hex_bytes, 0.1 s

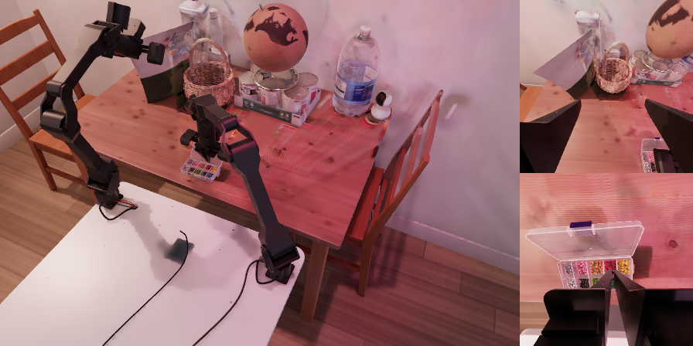R -179 966 984, -3 100 4, 89 5 -45, 3. L -359 664 1162, 30 63 72, 93 -2 -37, 86. Camera 1019, 0 72 69, 100 0 0

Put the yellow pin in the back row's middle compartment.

7EE7A08198098087C3FFF800800800800800800000
